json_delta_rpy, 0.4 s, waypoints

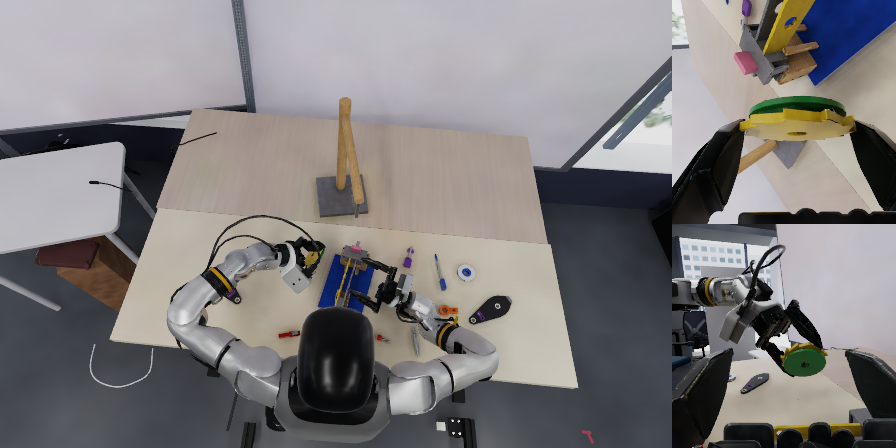R 253 -43 183, 30 90 31, 95 -30 -4, 81. L 315 73 145, 39 -62 -68, -32 60 -73, 70. Camera -91 8 1041, 49 1 -87, 7 -100 2

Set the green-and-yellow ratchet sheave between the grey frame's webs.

{"right": {"position": {"x": -0.1, "y": 2.0, "z": 4.0}, "rotation": {"roll": 0.7, "pitch": -0.6, "yaw": 0.4}, "grip": 1.00}, "left": {"position": {"x": -40.9, "y": -62.9, "z": 45.0}, "rotation": {"roll": -25.8, "pitch": 10.5, "yaw": -0.4}, "grip": 0.72}}
